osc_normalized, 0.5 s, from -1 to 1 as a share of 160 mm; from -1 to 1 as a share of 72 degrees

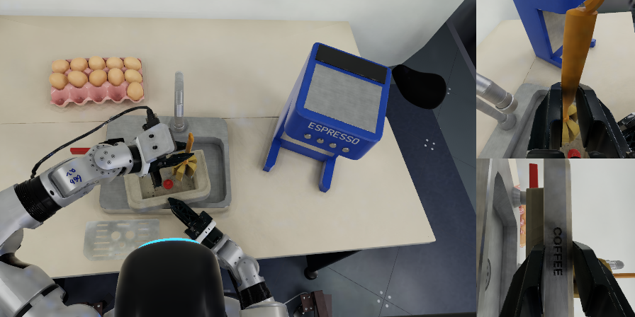R 266 7 100, 66 73 15, -16 -5 99, 21. L 317 -21 251, 34 -86 -38, -94 -30 -17, 12. Camera 5 -4 858, 43 -17 -89, -7 -99 15

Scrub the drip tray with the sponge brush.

[-0.005, 0.007, 0.007, 0.000, 0.000, 0.000, 1.00, -0.111, 0.406, 0.094, 0.000, 0.003, -0.002, 1.00]
